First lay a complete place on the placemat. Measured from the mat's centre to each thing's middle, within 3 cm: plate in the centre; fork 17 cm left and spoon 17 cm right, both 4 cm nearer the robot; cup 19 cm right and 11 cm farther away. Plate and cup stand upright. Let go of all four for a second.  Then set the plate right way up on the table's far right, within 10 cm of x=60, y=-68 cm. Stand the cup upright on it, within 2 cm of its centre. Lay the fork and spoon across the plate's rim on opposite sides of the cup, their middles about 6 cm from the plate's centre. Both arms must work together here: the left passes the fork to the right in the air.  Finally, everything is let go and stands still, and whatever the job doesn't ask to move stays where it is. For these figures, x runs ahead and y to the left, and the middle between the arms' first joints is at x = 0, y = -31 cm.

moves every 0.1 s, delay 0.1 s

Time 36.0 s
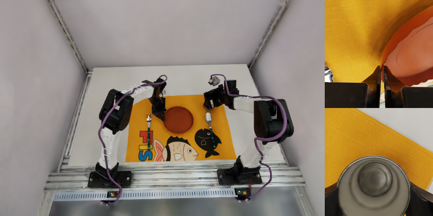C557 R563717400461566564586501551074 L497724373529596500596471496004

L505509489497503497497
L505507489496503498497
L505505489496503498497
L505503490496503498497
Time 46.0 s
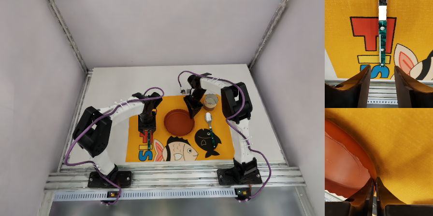C557 R535728379471594482584534543004 L476715347498600509600502504035

hold
R500495500
R500491500
R501482501
R501473501
R503462505
R505452509
R505458508
R505468504
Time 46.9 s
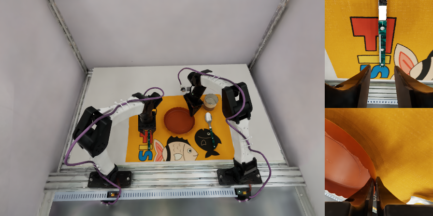C557 R535722380472594481584534543004 L476715347498600509600502504035

R506478499
R505481500
R504481503503499501497
R504482505504499502497
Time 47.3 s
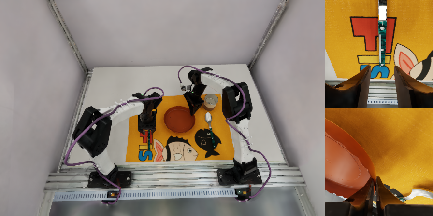C557 R535720379472594480584534542004 L476715347498600509600502504035

R503482506504499502497
R502485506504499502497
R500491504
hold
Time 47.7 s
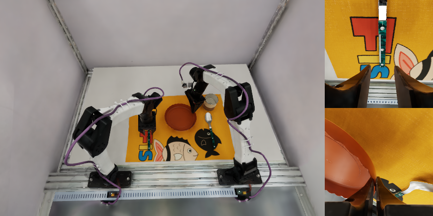C557 R536715381471594483584534543004 L476715347498600509600502504035

R499504498
R499505498
R499505498
R499505499
R499504499
R499504499
R499504498
R500504499
R500504499
R500504498
R500504498
R501504498
R501504498
R501504498
R500504498
R505498501499502499497
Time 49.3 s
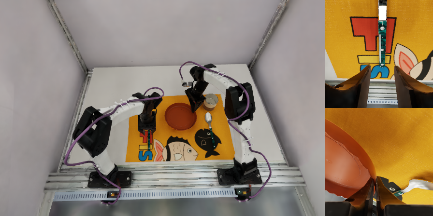C557 R536714381471594483583534544004 L476715347498600509600502504035

R509492504499504499497
R517483510500511499497
R523476516500517500497
R528469523502523500497
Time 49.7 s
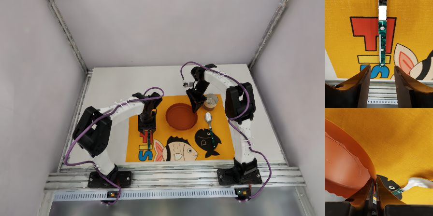C557 R539714381471594482585534541004 L476715347498600509600502504035

R530465526503526500497
R529464526503527500497
R529462525503528500497
R530463525503528500497
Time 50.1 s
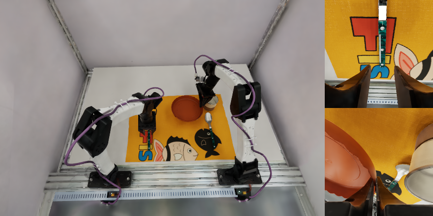C557 R549710388468594488592534519004 L476715347498600509600502504035

R532465525503528500497
R533468525503528500497
R534471526503528500497
R534476527503528499497
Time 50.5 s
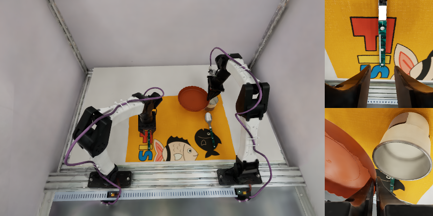C557 R559703394467594497594533495004 L476715347498600509600502504035

R535480527503528499497
R535486528502528499497
R537491528500529499497
R538494529500529498497
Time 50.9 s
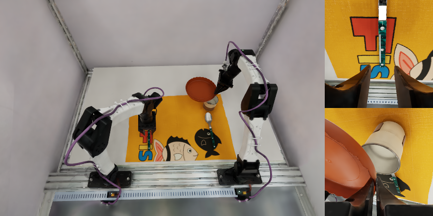C557 R569699402467594507590534472004 L476715347498600509600502504035

R539495529501529498497
R540497528501529497497
R540498529502529497497
R541502531502529496497
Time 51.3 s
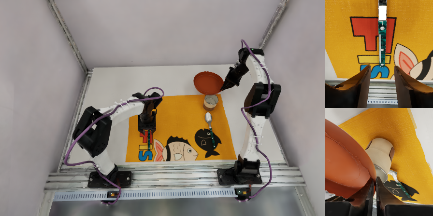C557 R580700408468594513579534449004 L476715347498600509600502504035

R542505532503529496497
R542508533504529495497
R542510534505530495497
R541513534505530494497
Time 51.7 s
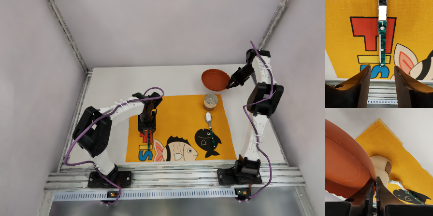C557 R590704414473595517564531429004 L476715347498600509600502504035

R539517535505530494497
R536524532505530494497
R532529528504530495497
R525522522504523495497
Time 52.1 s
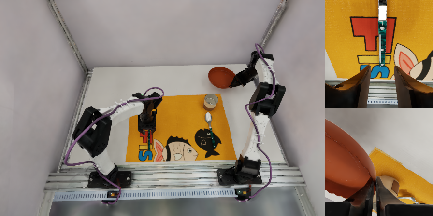C557 R598711420479595522544530415004 L476715347498600509600502504035

R521517521506519494497
R519512522507516494497
R517514518506514494497
R516508517507511494497
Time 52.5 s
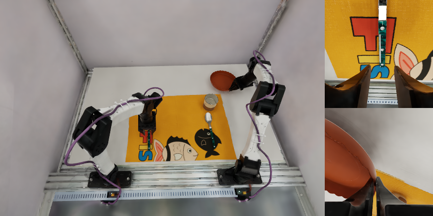C557 R600721422483596523531527409004 L476715347498600509600502504035

R515505517507508494497
R514503515507506494497
R514500515507505494497
R514499513506505494497
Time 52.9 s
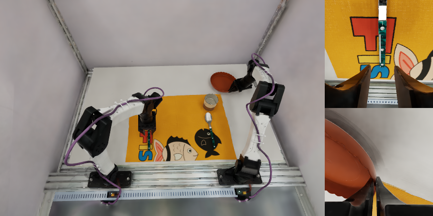C557 R601725423484596525527528408004 L476715347498600509600502504035

R513499512505505494497
R513500512505505494497
R513502511505504495497
R512501510504504495497
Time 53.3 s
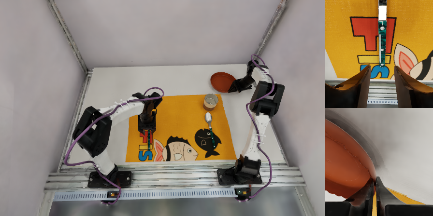C557 R601727423485595526527529408004 L476715347498600509600502504035

R512498510505504495497
R512497510504504495497
R512497509504504495497
R512496509504504495497
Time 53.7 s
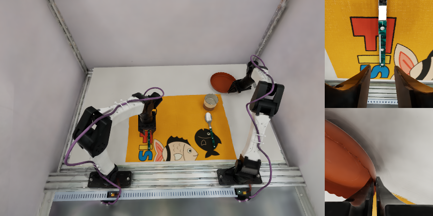C557 R601728424485595527527530408004 L476715347498600509600502504035

R511496509504504495497
R510495508503503496497
R508495506503503497497
R506494504502502498497
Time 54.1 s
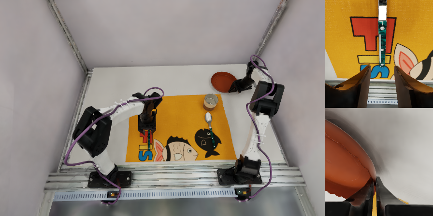C557 R603728425488595528525530408004 L476715347498600509600502504035

R503494504
R501495502
R499495502
R499494502
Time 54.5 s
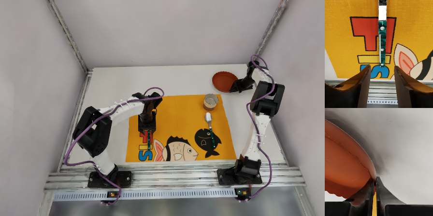C557 R604728425490595529524531408004 L476715347498600509600502504035

R499495502
R499495502
R499495502
R499495502
R499495501
R499495501
R499495501
R499495501
R500496501
R500496501
R500496501
R500496501
R500497501
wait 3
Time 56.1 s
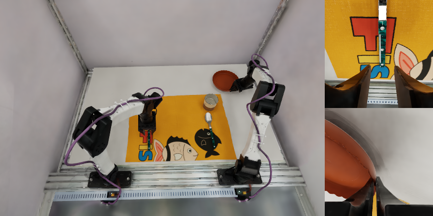C557 R604727426490595530524532408004 L476715347498600509600502504035

R500502498
R500501499499500500520
R500501499499500500520
R500501499499500500517
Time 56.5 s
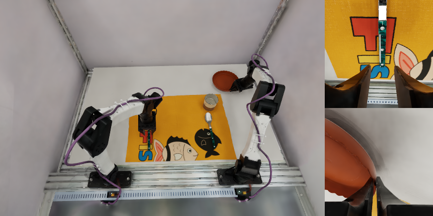C557 R604727426491595531524532408013 L476715347498600509600502504035

R500503498
R499504497
R499504497
R499503498
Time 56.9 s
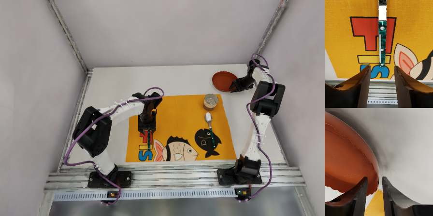C557 R604726426491595531524532408023 L476715347498600509600502504035

R500492495
R499480493
R499461489
R499443488
R497430485504493495514
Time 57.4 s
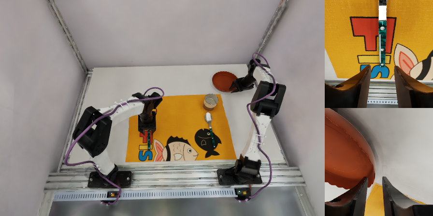C557 R604722424490595528524530408023 L476715347498600509600502504035

R494427480505488491514
R488443475504482487524
R485460474503479485515
R477482474502476483524
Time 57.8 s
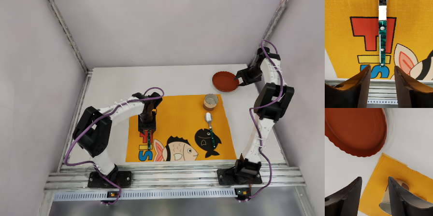C557 R603698420494593536533536413044 L476715347498600509600502504035

R472499471500476483515
R471508472500476482524
R474507479504476481515
R475506484507476480524
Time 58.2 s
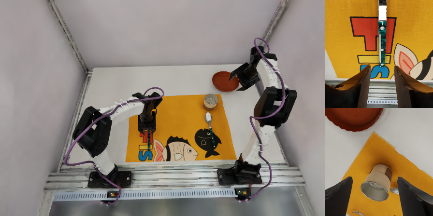C557 R593694409498593536556530423072 L476715347498600509600502504035

R475507486509477480515
R474511488509477480510
R473514490510477481500
R473516491510478481500
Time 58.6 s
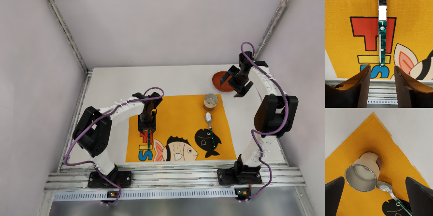C557 R583694400503591541577524441090 L476715347498600509600502504035

R473517491510478481500
R474516490510479481500
R476514491510480482500
R484511496508485485500
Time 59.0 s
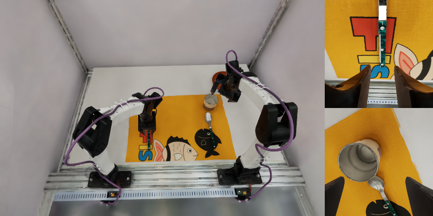C557 R573698393506587548591515461090 L476715347498600509600502504035

R488511499508488486500
R491511501507490488500
R491514498506491489500
R492512498505492490500
